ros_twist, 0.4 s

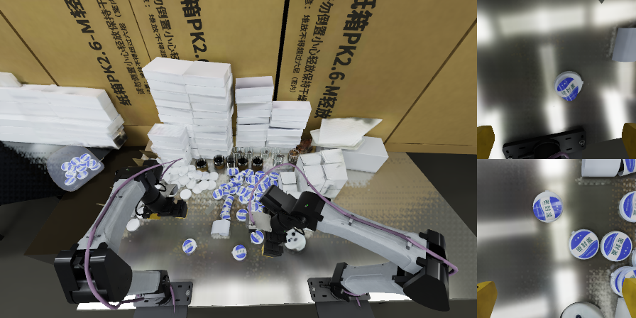R 141 -55 165, 3 40 -92, 100 -9 -1, 92. L 219 286 168, -3 -16 -99, -7 -98 16, 92. Camera -95 18 826, 66 1 -75, -2 -100 -3

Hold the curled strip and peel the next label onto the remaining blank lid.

right_twist: {linear: {x: 0.000, y: 0.000, z: 0.000}, angular: {x: 0.00, y: 0.00, z: 0.00}}
right_gripper: {position: 0.092}
left_twist: {linear: {x: 0.000, y: 0.000, z: -0.001}, angular: {x: 0.00, y: 0.00, z: 0.00}}
left_gripper: {position: 0.092}
